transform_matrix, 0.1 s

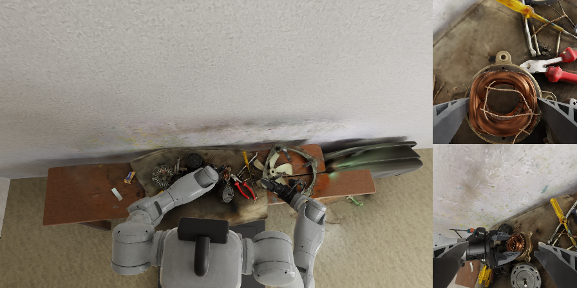R 304 -261 258, 56 73 -39, 13 -55 -82, 79. L 357 -42 76, 28 -29 -92, -72 -69 0, 73. Camera 62 -26 1494, 32 1 -95, 8 -100 1
right matrix: 0.815 0.135 0.564 0.304 -0.411 -0.551 0.726 -0.261 0.408 -0.824 -0.394 0.258; gripper: 0.079
left matrix: 0.636 -0.720 0.278 0.357 -0.658 -0.694 -0.292 -0.042 0.403 0.003 -0.915 0.076; gripper: 0.073

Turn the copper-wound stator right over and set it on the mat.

right matrix: 0.816 0.134 0.563 0.304 -0.410 -0.552 0.726 -0.261 0.408 -0.823 -0.395 0.258
left matrix: 0.633 -0.715 0.296 0.367 -0.647 -0.699 -0.305 -0.045 0.425 0.002 -0.905 0.091; gripper: 0.031
